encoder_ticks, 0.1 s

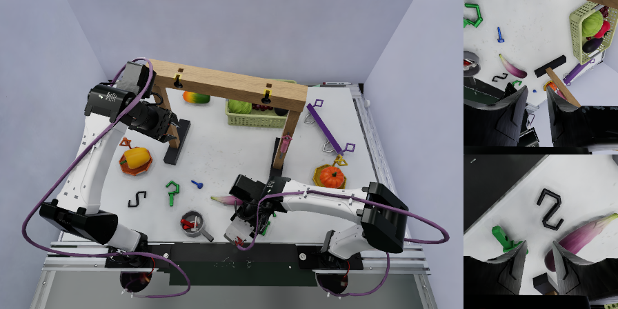R joints 65 84 53 -46 -13 -77, 115 -50 55, -10 29 -95, 60 78 17, 39. L joints -17 85 107 -85 2 -81, 282 178 302, 42 -17 -89, 80 -40 45, 30. Camera -172 21 944, 51 -1 -86, 0 -100 1
2789,3005,2650,1526,1902,1171,39,1852,3018,3267,1078,2075,1122,30

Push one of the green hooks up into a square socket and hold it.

2739,2996,2680,1347,1822,983,38,1852,3018,3267,1078,2075,1122,29
